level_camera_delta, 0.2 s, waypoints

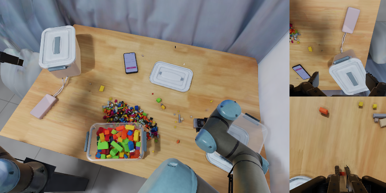R 297 863 243, 0 100 0, 9 1 100, 12. L -495 498 421, 10 90 43, -97 -1 26, 88. Camera 897, 0 88 48, 100 0 0

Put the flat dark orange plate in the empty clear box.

R520380490501501500489
